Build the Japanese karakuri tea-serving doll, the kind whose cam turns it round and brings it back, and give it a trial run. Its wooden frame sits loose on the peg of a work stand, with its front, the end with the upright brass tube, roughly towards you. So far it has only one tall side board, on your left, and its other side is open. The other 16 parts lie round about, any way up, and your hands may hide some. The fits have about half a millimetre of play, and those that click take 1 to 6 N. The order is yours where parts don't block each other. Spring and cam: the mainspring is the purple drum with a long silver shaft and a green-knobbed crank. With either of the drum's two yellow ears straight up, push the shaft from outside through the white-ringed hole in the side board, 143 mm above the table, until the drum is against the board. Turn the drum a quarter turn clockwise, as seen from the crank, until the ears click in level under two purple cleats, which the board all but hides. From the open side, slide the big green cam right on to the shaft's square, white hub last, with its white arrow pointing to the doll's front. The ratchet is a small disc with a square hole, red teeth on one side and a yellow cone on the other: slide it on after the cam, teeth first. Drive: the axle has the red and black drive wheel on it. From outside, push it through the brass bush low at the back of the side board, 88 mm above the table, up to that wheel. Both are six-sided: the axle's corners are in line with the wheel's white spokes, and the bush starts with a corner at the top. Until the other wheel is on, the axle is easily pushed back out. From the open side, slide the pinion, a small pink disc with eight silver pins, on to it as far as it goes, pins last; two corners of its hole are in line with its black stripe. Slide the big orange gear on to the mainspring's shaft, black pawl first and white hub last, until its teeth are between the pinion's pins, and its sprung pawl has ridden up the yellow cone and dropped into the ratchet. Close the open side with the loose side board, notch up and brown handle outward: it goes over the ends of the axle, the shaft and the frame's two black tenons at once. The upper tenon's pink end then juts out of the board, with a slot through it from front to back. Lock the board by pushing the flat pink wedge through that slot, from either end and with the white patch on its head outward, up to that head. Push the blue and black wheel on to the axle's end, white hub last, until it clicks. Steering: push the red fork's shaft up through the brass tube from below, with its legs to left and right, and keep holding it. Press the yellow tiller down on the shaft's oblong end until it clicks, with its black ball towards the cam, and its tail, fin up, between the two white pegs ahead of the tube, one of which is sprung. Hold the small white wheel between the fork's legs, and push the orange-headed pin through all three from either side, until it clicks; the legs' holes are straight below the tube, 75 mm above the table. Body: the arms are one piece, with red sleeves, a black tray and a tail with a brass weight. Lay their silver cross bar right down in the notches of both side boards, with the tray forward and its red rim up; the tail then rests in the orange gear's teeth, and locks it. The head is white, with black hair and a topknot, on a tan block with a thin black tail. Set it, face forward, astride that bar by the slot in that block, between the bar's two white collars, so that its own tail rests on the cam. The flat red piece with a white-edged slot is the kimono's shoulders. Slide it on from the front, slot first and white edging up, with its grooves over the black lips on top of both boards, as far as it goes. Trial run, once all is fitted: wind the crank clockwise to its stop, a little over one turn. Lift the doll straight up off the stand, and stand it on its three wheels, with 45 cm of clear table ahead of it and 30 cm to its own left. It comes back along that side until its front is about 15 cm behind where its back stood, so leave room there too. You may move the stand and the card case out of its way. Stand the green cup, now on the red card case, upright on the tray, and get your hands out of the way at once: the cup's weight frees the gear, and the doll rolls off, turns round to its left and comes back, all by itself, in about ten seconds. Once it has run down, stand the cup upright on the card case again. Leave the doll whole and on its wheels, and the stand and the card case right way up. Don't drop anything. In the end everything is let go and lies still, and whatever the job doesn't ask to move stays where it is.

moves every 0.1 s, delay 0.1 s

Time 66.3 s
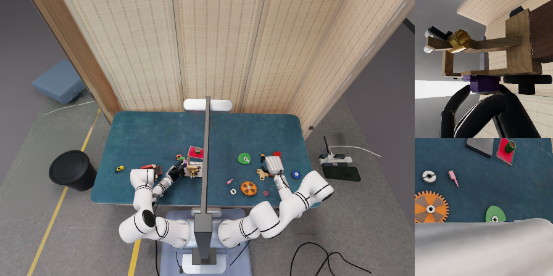C557 R584781380442576530491458590031e615703318 L473793386547434559502568574044e436731340

R492525523492500493540 L499502499496501501517
R493526524492500492540 L499503499496501501517
R492526524493500492539 L499503498496501501513
R492525524493501492525 L498502499498501501511
R493525524492501492510 L498501500499500501510
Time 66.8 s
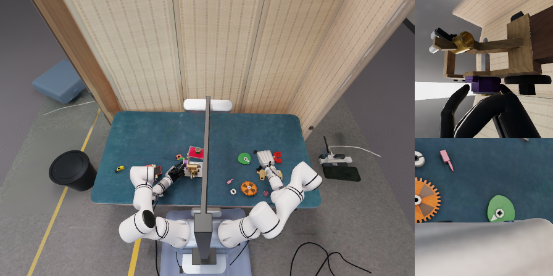C557 R581795392455587519487473595094e606704329 L473794386548438562502572570052e437729341

R492525524492500492500 L498501500500500500506
R493526524492500492500 L498501500
R492526524492501492500 L498502499
R493525524493501492500
R492525524493500492500 L496502498
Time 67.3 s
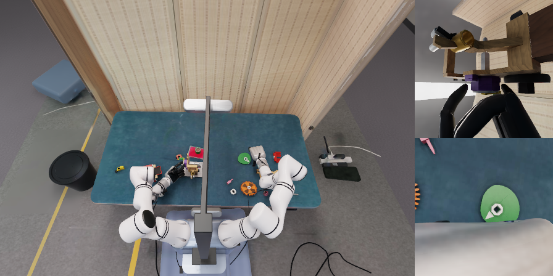C557 R577808405469595506485489598094e594707339 L473794386548438562502571570055e436729341

R493525525492501492500 L493503497
R493524524493501492500 L491504497
R496514514496500496500 L486504495500500501500
R499504504 L480504493
R502500501 L472499494502502504500
